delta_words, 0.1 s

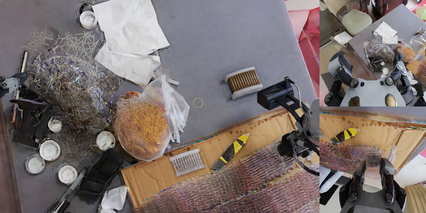R 271 1006 183, -17 98 -8, 88 19 44, 39. L -296 804 308, 31 56 77, 92 1 -38, 120. Camera 1052, 0 96 27, 100 0 0

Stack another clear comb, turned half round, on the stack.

R left 1 near 1 tipaway 0 close 14
